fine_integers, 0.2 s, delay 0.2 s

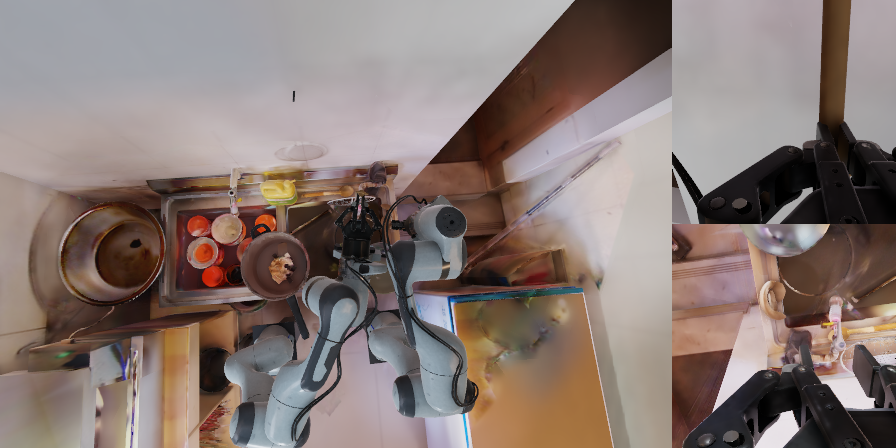R 402 -285 561, 14 2 -99, 15 99 5, 36. L 471 -124 743, 97 -19 17, 19 98 1, 10. Camera 267 -11 1568, 16 -5 -99, -11 -99 3
40218,-28541,56099,2336,29966,531,3590,47074,-12422,74340,1446,13926,-1525,1002

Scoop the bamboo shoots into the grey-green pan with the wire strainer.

42804,-26231,61074,3281,31114,814,3704,40572,-11920,71757,1799,13367,-1476,0
